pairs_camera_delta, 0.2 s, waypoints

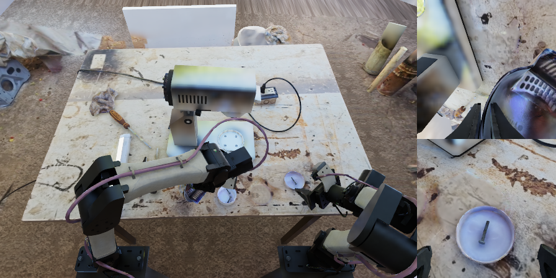R 338 150 848, -51 -20 84, 77 -54 34, 87. L -20 103 790, -20 7 98, -23 97 -11, 7. Camera 856, -2 -55 -84

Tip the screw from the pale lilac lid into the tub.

R: position x=-7 y=-1 z=+17 rotation rx=+0.0 ry=+0.2 rz=+0.2 grip=-1 | L: position x=+2 y=+6 z=+8 rotation rx=-7.8 ry=+5.5 rz=-14.2 grip=-7
